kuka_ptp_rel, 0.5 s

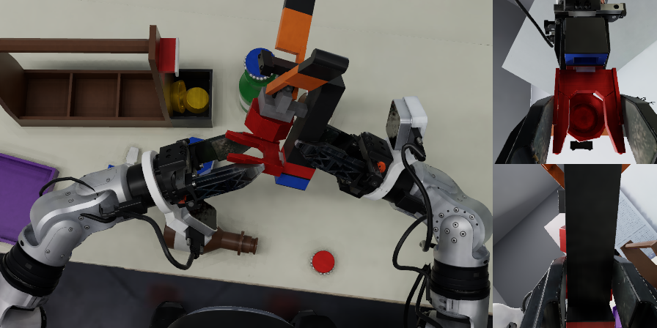R joints -36 -28 -5 0 84 51 44, 294 -35 275, 18 88 44, 78 15 -61, 29. L joints -30 48 -9 -21 82 -35 21, 273 18 260, 32 -92 21, 78 13 -62, 47. Camera 80 3 967, 25 3 -97, 11 -99 0

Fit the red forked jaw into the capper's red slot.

R: PTP_REL {A1 0.10, A2 -0.10, A3 0.05, A4 -0.05, A5 0.03, A6 -0.17, A7 0.03}
R: GRIP(0.0)
L: PTP_REL {A1 -1.04, A2 -1.36, A3 -2.53, A4 0.81, A5 0.93, A6 0.23, A7 0.25}
L: GRIP(2.5)
